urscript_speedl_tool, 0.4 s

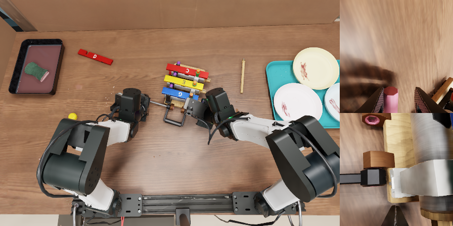R 85 777 276, -42 79 44, 34 -32 89, 0. L -119 773 326, 17 69 70, 17 -72 67, 29. Camera 795, -2 95 32, 100 3 0

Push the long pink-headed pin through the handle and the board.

speedl(in_tool([0.000, 0.000, 0.000, 0.00, 0.00, 0.00]), a=5) # right
rq_move(255) # right
speedl(in_tool([0.003, -0.002, -0.003, 0.00, -0.02, 0.01]), a=5) # left
rq_move(174) # left
